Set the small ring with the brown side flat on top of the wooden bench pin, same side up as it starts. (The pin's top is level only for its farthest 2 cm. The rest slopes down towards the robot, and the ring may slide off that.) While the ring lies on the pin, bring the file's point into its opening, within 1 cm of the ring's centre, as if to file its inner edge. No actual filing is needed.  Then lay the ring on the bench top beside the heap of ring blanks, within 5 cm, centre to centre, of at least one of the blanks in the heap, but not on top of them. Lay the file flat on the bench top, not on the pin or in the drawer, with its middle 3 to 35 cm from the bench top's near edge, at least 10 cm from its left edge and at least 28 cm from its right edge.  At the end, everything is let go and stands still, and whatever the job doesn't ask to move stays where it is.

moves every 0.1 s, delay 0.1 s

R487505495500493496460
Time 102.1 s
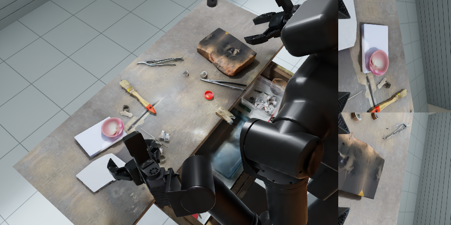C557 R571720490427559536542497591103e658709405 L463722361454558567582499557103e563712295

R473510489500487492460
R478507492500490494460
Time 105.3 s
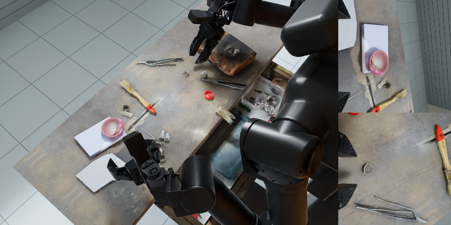C557 R523739470461590481456500590042e623688465 L463722361454558567582499557103e563712295

hold
R491507495502504496500
R483514490503508492500
R478518484503508491500
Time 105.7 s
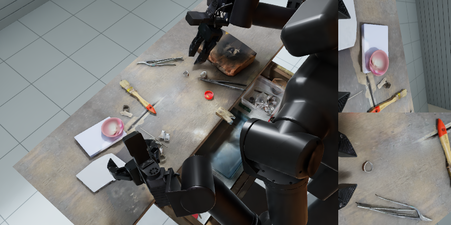C557 R521741470464592484461500592042e620688465 L463722361454558567582499557103e563712295

R481517489504507492500
R486513492503505494500
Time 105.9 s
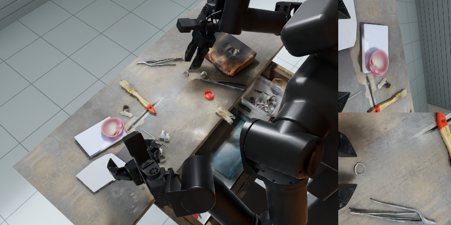C557 R516746466471595490467500595042e610688463 L463722361454558567582499557103e563712295

R493512497501502497500
R497513500501501498500
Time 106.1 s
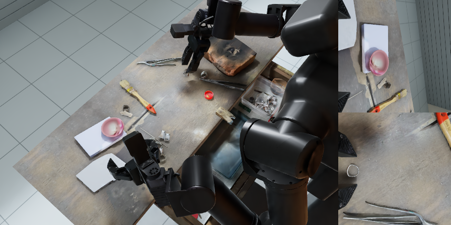C557 R514748465473596491469500595042e606688461 L463722361454558567582499557103e563712295

R500514500
R500512498500500498500
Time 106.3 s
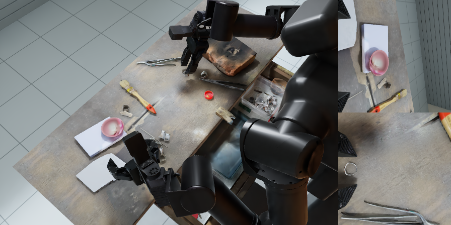C557 R514750465474596492470500595042e605689460 L463722361454558567582499557103e563712295

R501510499
R500508500
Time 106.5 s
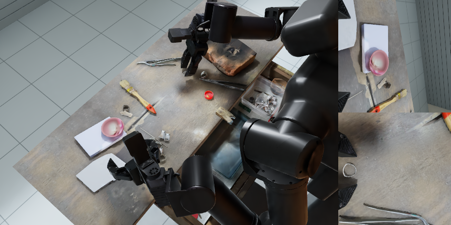C557 R514752465475596492470500595042e604689460 L463722361454558567582499557103e563712295

R500507500501500499500e498506493
R500507500e497507492
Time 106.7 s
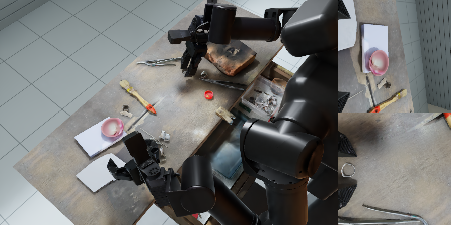C557 R514753466475597493470499595042e604690458 L463722361454558567582499557103e563712295

R500508496
R501507499499501499500
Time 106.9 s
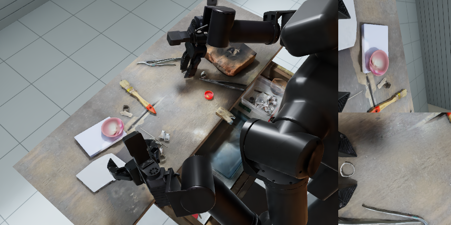C557 R514755465476597493469500595042e603691457 L463722361454558567582499557103e563712295

R500503500
R500501501
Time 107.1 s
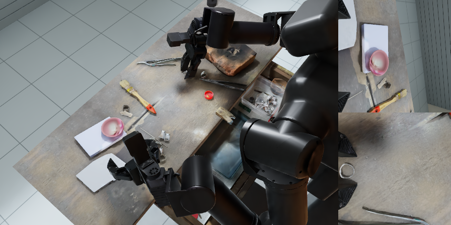C557 R514756465476597492470500595042e603692457 L463722361454558567582499557103e563712295

hold
hold
